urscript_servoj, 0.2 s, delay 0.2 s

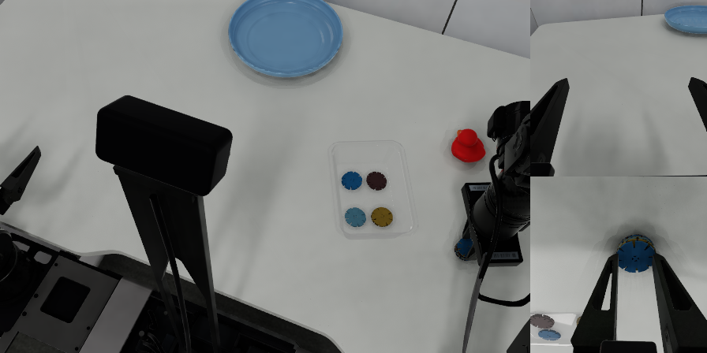R joints 9 105 -64 48 1 75, 258 -291 23, 1 0 -100, -92 -40 -1, 28. L joints 0 1 -1 0 -2 3, 123 325 116, 100 -3 -3, -3 -100 -6, 97. Camera -92 -132 690, 45 18 -87, 37 -93 0
servoj([0.1484, 1.8245, -1.1089, 0.8319, 0.0093, 1.3135]) # right
rq_move(181) # right
servoj([-0.0036, 0.0164, -0.0230, 0.0087, -0.0353, 0.0517]) # left
rq_move(0) # left

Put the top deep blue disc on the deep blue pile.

servoj([0.1630, 1.7987, -1.2830, 1.0384, 0.0090, 1.3295]) # right
rq_move(185) # right
